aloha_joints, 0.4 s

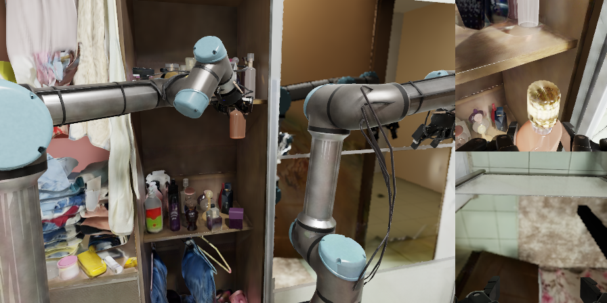R joints 0 -86 77 -81 -61 -91, 265 -899 417, 48 0 -88, -2 100 -1, 88. L joints -145 -93 -82 -43 109 -194, 349 -192 546, 69 -43 -59, -53 -85 0, 51. Camera -554 53 634, 95 -22 -22, -23 -97 0
[-2.530, -1.623, -1.432, -0.757, 1.895, -3.386, 0.59, 0.003, -1.509, 1.351, -1.419, -1.066, -1.584, 1.00]

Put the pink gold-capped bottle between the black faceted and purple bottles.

[-2.563, -1.593, -1.526, -0.702, 1.982, -3.446, 0.13, 0.003, -1.509, 1.351, -1.419, -1.066, -1.584, 1.00]
